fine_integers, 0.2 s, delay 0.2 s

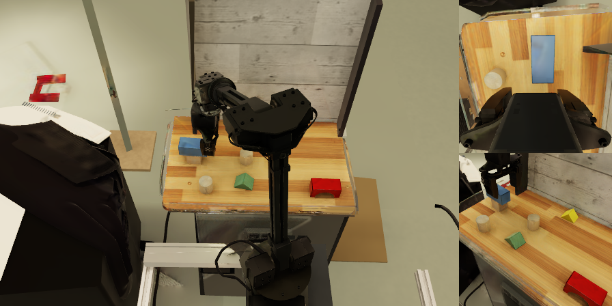R 284 124 85, 1 2 -100, 100 -8 0, 55. Camera -298 70 809, 60 2 -80, 2 -100 0
28354,12421,8520,-22991,-21227,-307,5542

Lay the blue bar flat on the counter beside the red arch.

28582,14165,8287,-23001,-21246,-110,5588
